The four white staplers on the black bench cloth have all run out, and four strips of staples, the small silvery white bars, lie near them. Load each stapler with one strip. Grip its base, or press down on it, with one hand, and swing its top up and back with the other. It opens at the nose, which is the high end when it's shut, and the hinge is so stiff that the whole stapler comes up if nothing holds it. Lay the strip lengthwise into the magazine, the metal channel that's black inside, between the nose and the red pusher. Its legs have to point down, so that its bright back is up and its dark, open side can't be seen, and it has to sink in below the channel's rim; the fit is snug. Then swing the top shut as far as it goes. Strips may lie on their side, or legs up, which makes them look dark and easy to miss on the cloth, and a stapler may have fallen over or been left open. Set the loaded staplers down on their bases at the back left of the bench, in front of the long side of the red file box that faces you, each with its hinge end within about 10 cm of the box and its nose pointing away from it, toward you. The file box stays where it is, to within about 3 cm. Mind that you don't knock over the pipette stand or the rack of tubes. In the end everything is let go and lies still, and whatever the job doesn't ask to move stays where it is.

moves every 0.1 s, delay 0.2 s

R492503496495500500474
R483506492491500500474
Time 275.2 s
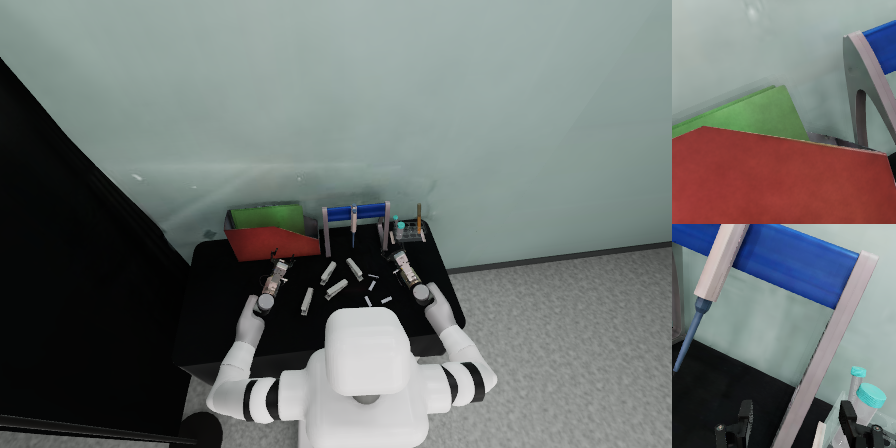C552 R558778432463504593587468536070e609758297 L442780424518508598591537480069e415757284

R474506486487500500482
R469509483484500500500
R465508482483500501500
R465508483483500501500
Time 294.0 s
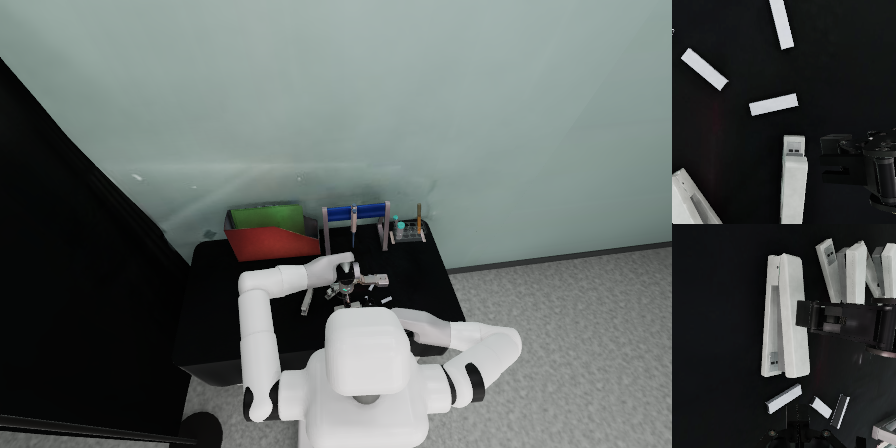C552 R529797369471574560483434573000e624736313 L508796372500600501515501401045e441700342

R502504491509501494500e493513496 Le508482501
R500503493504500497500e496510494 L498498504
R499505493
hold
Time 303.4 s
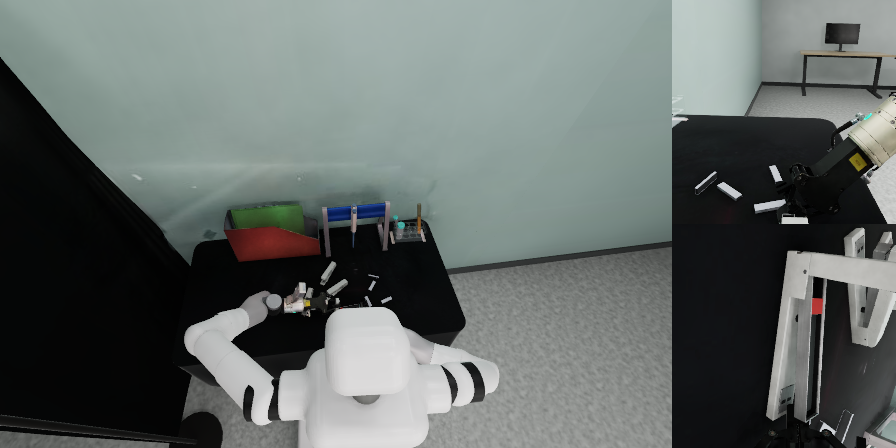C552 R526810376477568570479426564000e611757296 L500790370598517513513501401020e404724314

L499505499
L499505499
L499506499
L499506499
L499505499
L499505499
R504492497500499499500 L499506499499500501514
R507483494499497498500 L499506499499500501513
R507479496499491495522 L499505499499500501511
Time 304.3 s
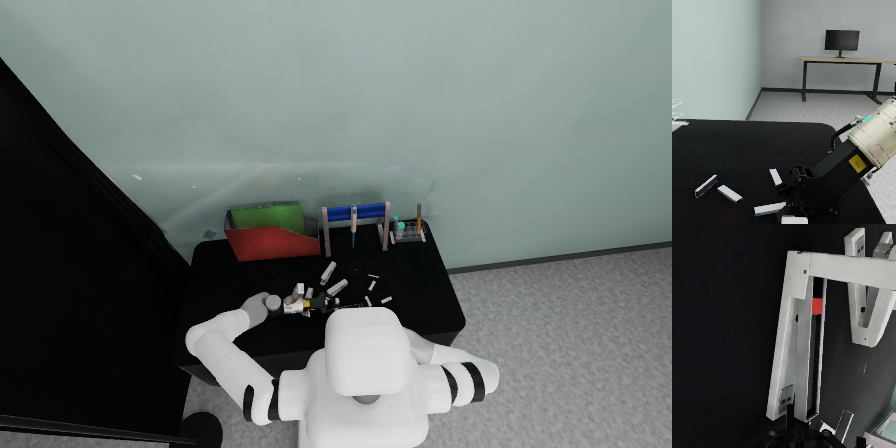C552 R526810375477569569478427565000e613755297 L500790370598516513514501401021e405725314

R504478501499486493522
R503479503499484492518
R502478505499484492505
R502479505498484492500
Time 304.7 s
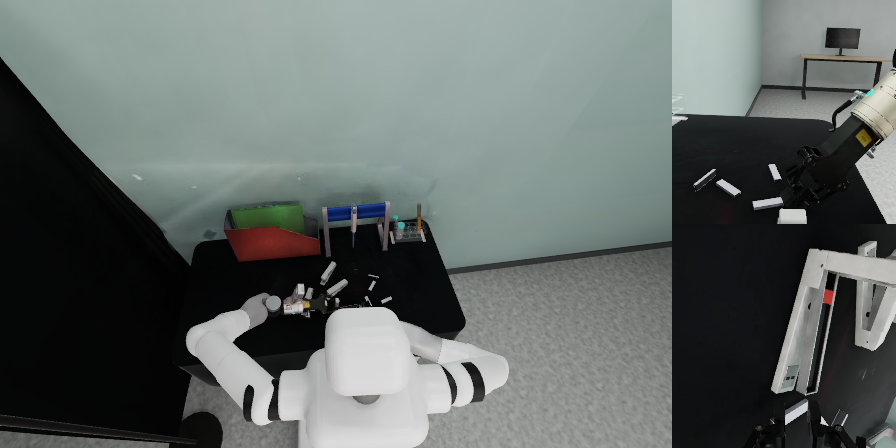C552 R528805372472574561461434564021e618749301 L500792370598517513514500401032e405725314

R502478506498484492500
R501478507499484492500
R501477508500484492500
R501478508499484492500
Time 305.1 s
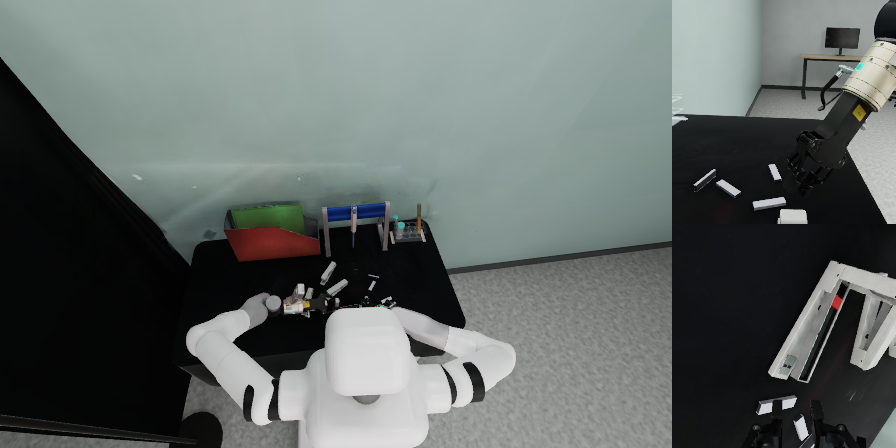C552 R529799371469582548439444555022e622742307 L500792370598517513513500401032e405725314

R501478509499484492500
R503479513499485492500
R504481514499485492500
R505483517499485492500e498480524
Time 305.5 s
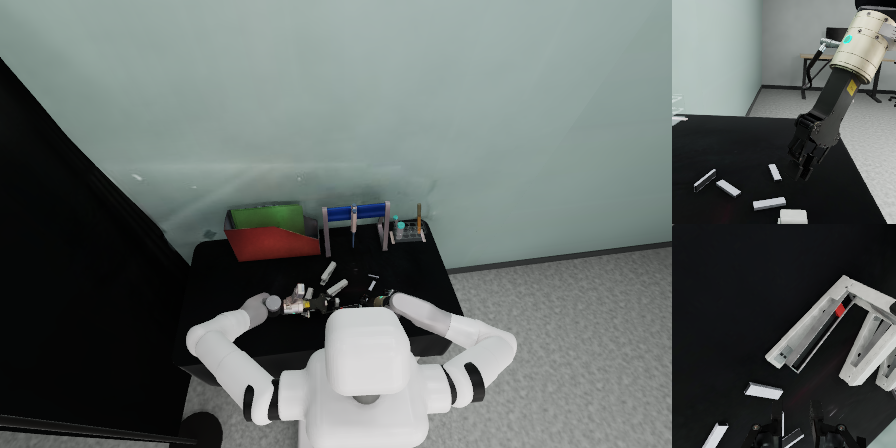C552 R529794372469588536421455541022e622737314 L500792370598517513513500401032e405725314

R505487518498484492500e497478525
R508493519499484491500
R507498518499484492500
R504504513497484492500
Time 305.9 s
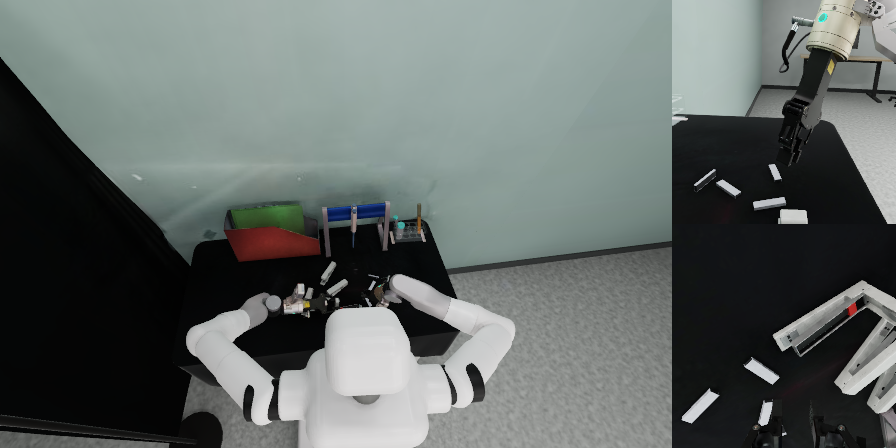C552 R532791376473593525408467523022e620731323 L500792370598517513514500401032e405725314

R503507512497485491500e489482523
R501508509498485492500e489480524
R503508510498484491500
R501510507497483491500
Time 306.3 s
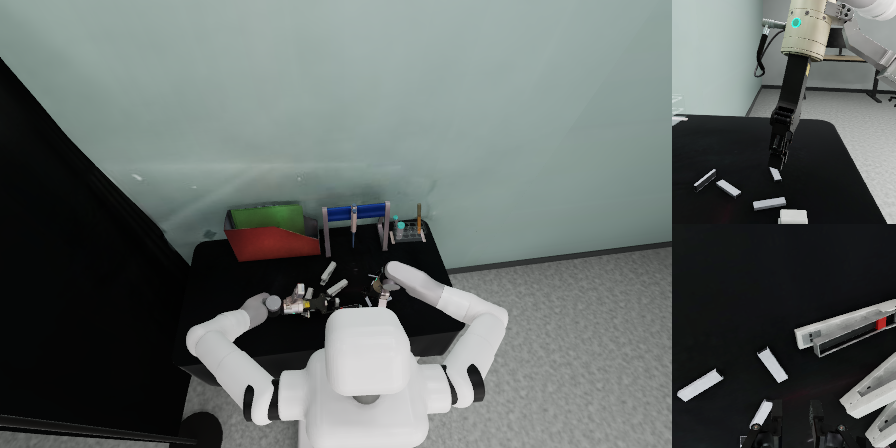C552 R533794379480597514402479503022e615727330 L500792370598517513514500401032e405725314

R500511506497484492500
R499510504498485493500e484482519
R499508504498488494500e486478519
R502505506499489494500
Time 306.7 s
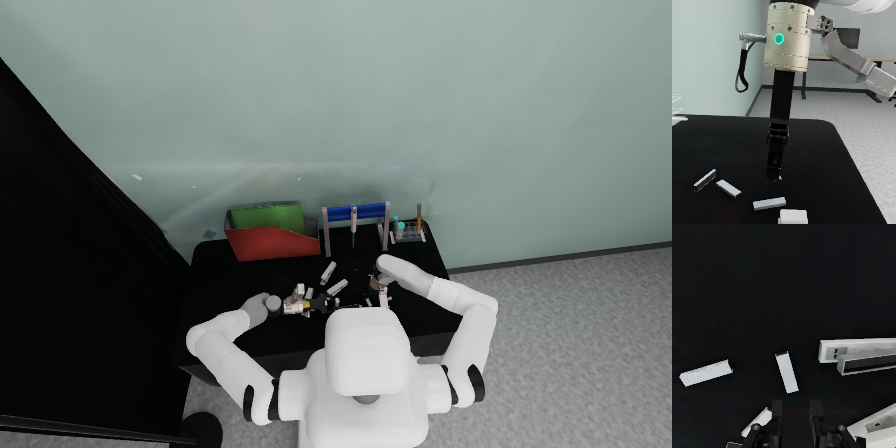C552 R534800379489599505402490481022e609723336 L500792370598517513514500401032e405725314

R500501505500494497500
R498502503500495497500
R498503502499492496500e488484512
R498505502499491496500e486481514
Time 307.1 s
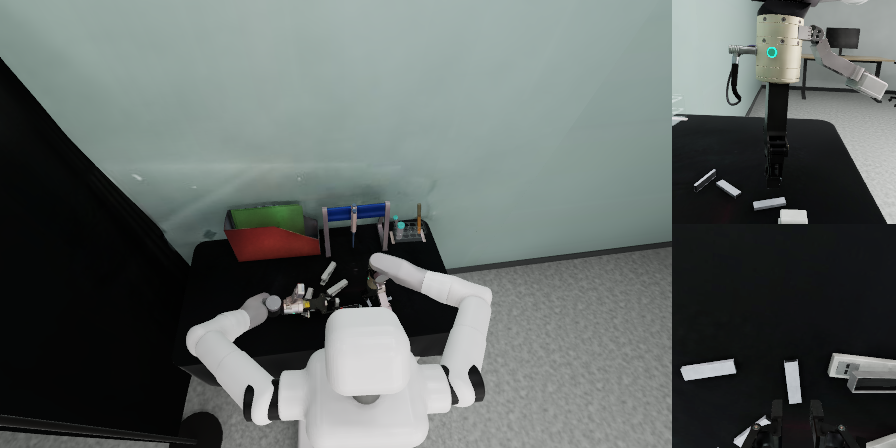C552 R535802380495600502404496471022e604718341 L500792370598517513514500401032e405725314

R501503505500491495500
R500501504500495497500
R498499503
R499498503
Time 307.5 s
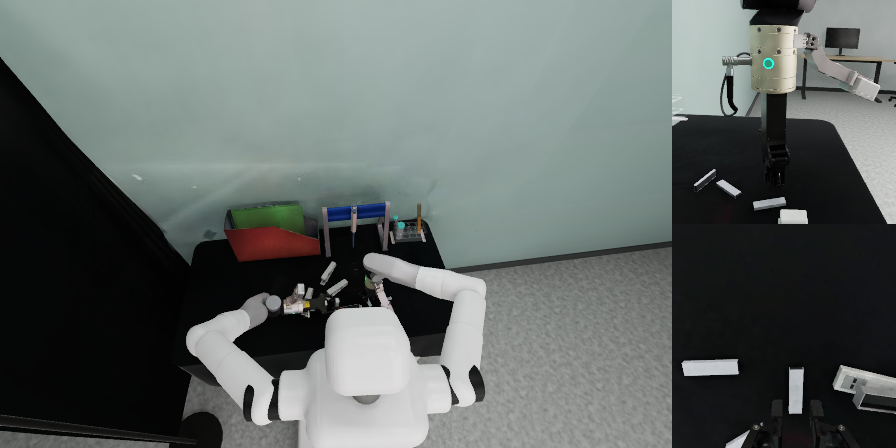C552 R535805380500600499408500462022e600715344 L500792370598517513514500401032e405725314

R498498502
R498498502
R498498501
R499498501
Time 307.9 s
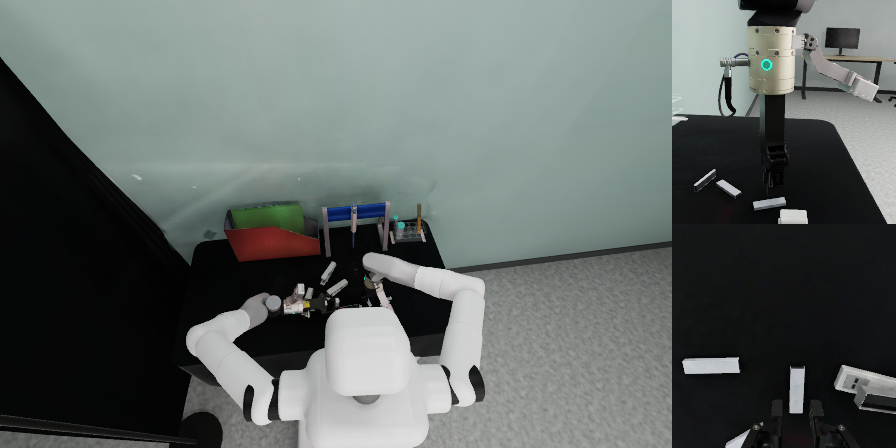C552 R535805381501600499408500462022e600715344 L500792370598517513514500401032e405725314

hold
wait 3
R499510500
R499519500
R500516497
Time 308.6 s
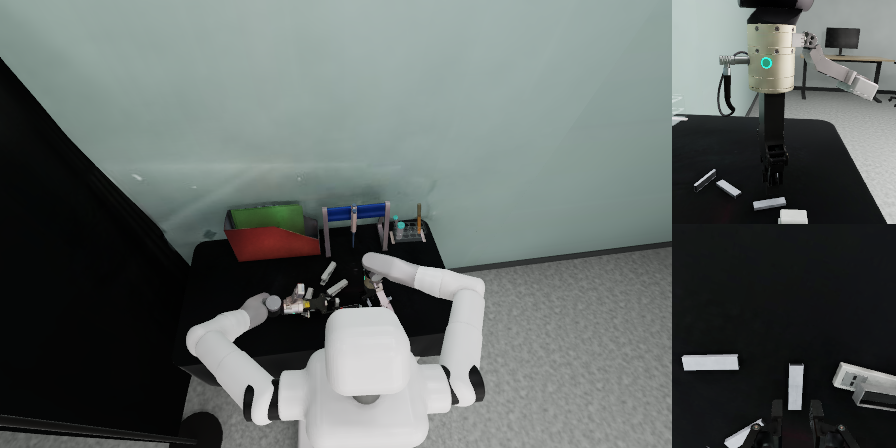C552 R534805382500600501408500461022e599715344 L500792370598517513514500401032e405725314

R501515497e496499502
R500516499e496499502
R502512500
R501505499
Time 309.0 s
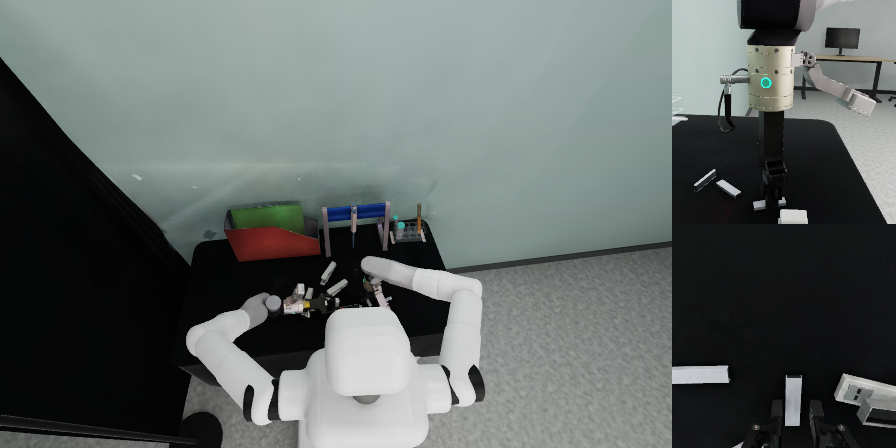C552 R534811381500600500408500461022e598717345 L500792370598517513514500401032e405725314

R501503498
R501502499500500500487
R501502499500500500487
R501502498500500500491
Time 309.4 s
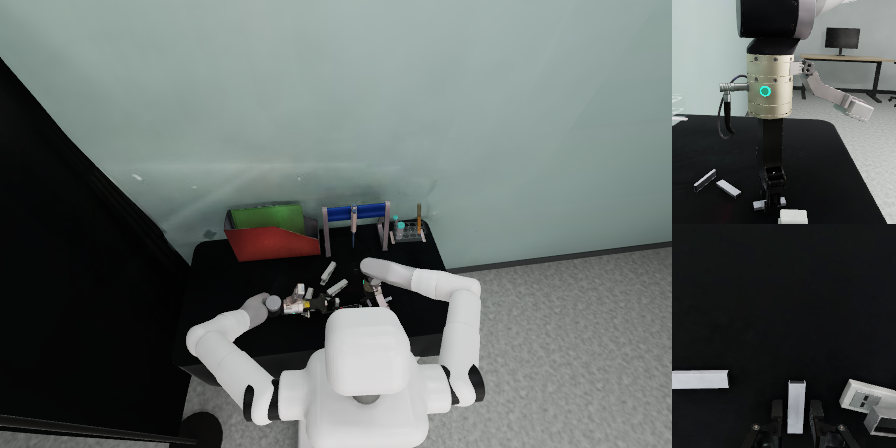C552 R534812381500600500408500461018e597717345 L500792370598517513514500401032e405725314

R502502499
hold
hold
hold
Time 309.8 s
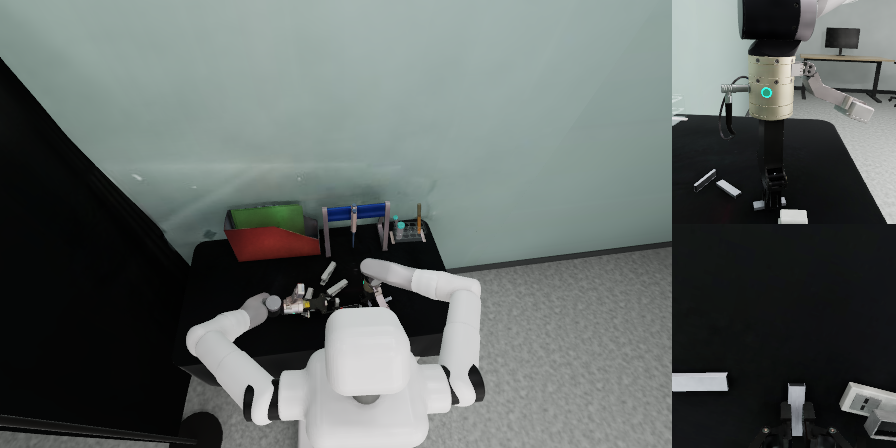C552 R534813381500600500408500461009e598717345 L500792370598517513514500401032e405725314

R500490500
R500478500
R499481502
R499491503
R499498501
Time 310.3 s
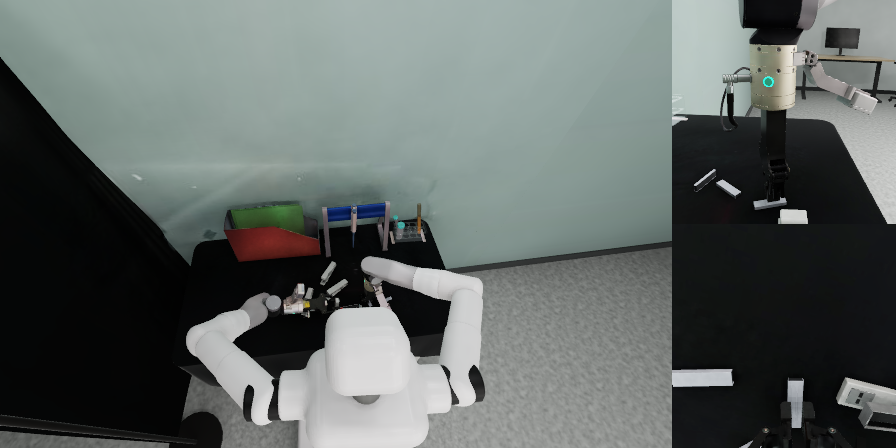C552 R534808381500600500408500461009e599715345 L500792370598517513514500401032e405725314

R499498501
R499498501
R499499501
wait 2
R500500501500508500516
R500500500500517500516
R500501500500520500511
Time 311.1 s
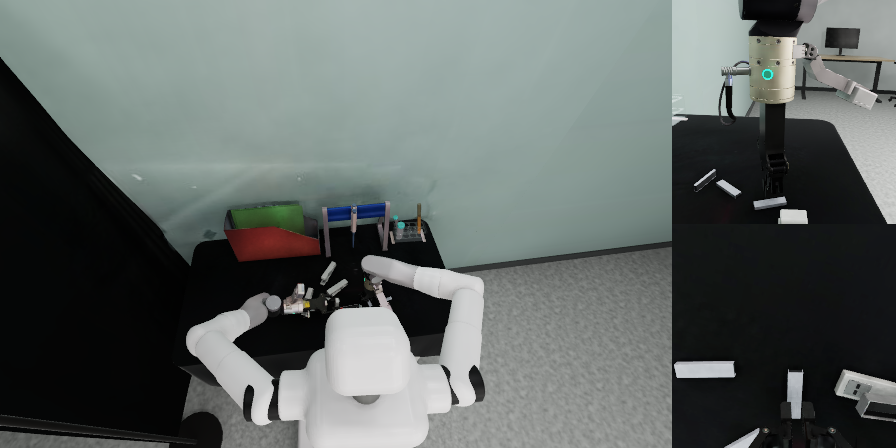C552 R534807381500600500406500465013e599714345 L500792370598517513514500401032e405725314

R500502499500519500500e499494502
R500502498499519500500e499491503
R502501500500518499500
R501501500500519499500
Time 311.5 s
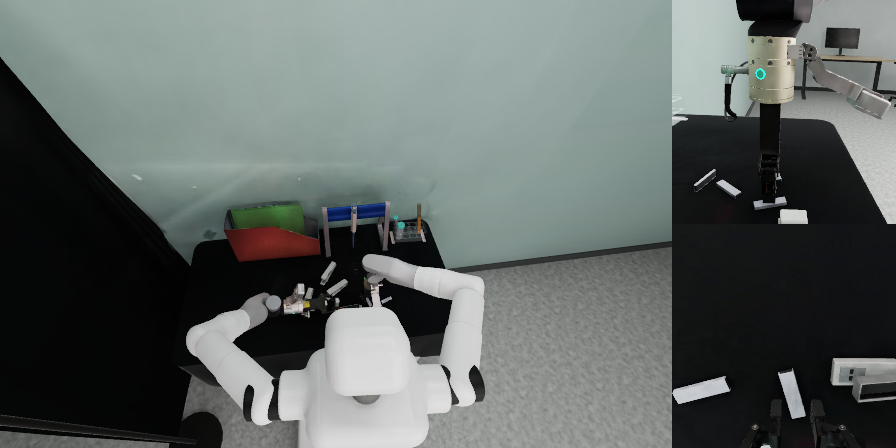C552 R534807381499600500400499494023e599714345 L500792370598517513514500401032e405725314

R500502498500519500500
R500502498500519500500e499493502
R501502498499519500500e498490503
R502501501500519499500
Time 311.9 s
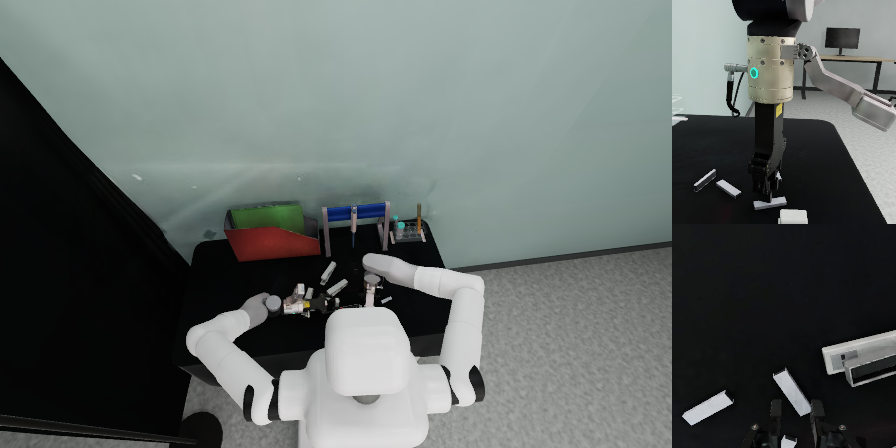C552 R534808380499600500402499522023e599713345 L500792370598517513514500401032e405725314

R501502500500519500500
R500502498500519500500
R500502498500519500500e498495502
R500502498500519500500e497493503
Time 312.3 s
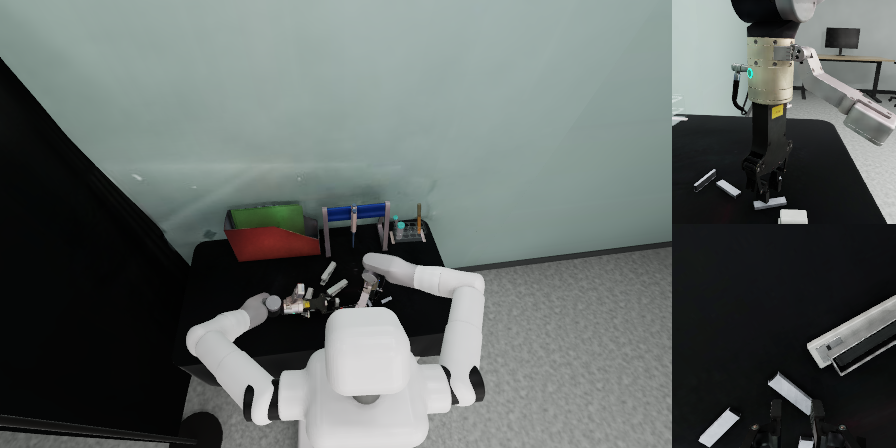C552 R534808381500600501412500548023e599711346 L500792370598517513514500401032e405725314

R502501500500519499500
R500502499500519500500
R499502499500519500500
R499502498499519500500e498499501
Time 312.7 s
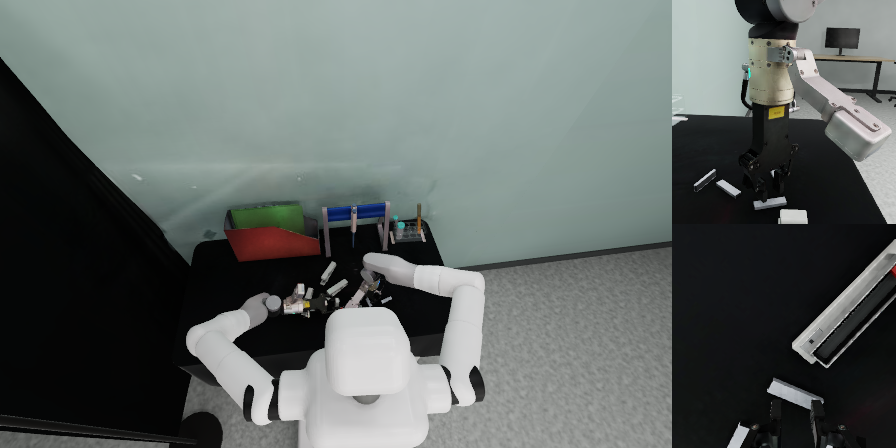C552 R534808381500600501430499571023e598710346 L500792370598517513514500401032e405725314

R499502498499519500500e498498501
R501501500500519499500
R501502500500519500500
R500502499500519500500
